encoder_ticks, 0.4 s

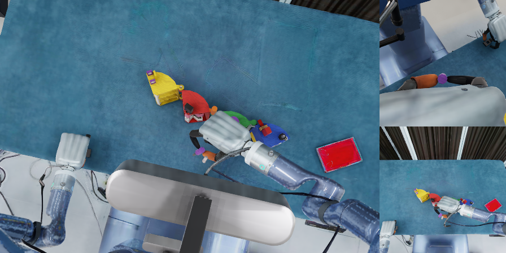R joints 75 -52 -2 -106 -97 44 38, 319 -9 257, -45 41 -79, 52 84 14, 14, tips 4 103 105, -8 117 132, -13 79 74, -29 85 66, -47 88 59. L joints -12 -90 6 -98 56 84 52, 258 351 12, 1 -6 -100, 100 6 1, 38, tips -1 99 117, 14 134 135, 23 76 92, 36 81 76, 55 87 71. Camera 216 -5 1103, 18 4 -98, 23 -97 0
2906,1456,2024,843,946,2543,2484,14,4,103,105,-8,117,132,-13,79,74,-29,85,66,-47,88,59,1910,1023,2114,928,2689,3002,2645,38,-1,99,117,14,134,135,23,76,92,36,81,76,55,87,71

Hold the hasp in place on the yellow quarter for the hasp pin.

2906,1456,2024,843,946,2543,2484,0,4,103,105,-8,117,132,-13,79,74,-29,85,66,-47,88,59,1910,1018,2114,936,2689,3000,2643,40,-1,99,117,14,133,135,23,76,91,36,81,76,55,87,71
